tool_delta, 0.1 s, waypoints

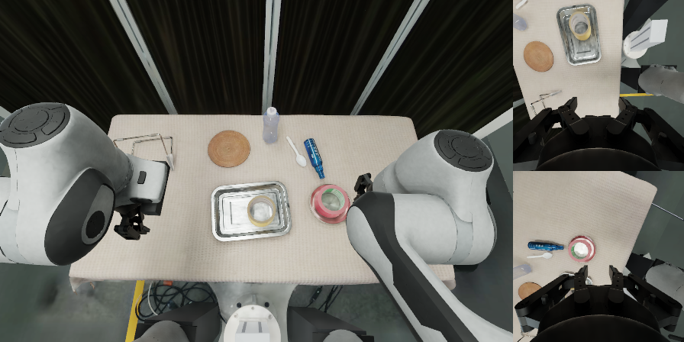R 266 618 158, 0 100 1, 32 1 -95, 44. L -235 558 146, -1 100 -2, -5 -2 -100, 85. Camera 858, 0 92 39, 100 0 0

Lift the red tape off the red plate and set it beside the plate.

R520474561498500466501
